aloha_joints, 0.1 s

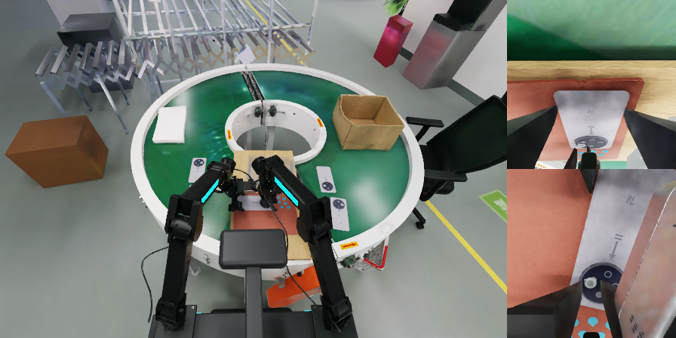R joints 27 135 122 -77 1 101, 414 -50 84, 0 0 -100, 96 26 0, 20. L joints -16 129 105 -57 27 71, 428 48 71, 1 -47 -88, 100 1 1, 73. Camera -104 27 922, 64 -2 -76, -1 -100 2
[-0.283, 2.254, 1.831, -0.996, 0.479, 1.239, 0.88, 0.476, 2.352, 2.137, -1.342, 0.017, 1.761, 0.24]

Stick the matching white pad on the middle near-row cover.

[-0.283, 2.254, 1.831, -0.996, 0.479, 1.239, 0.70, 0.476, 2.344, 2.139, -1.349, 0.019, 1.761, 0.24]
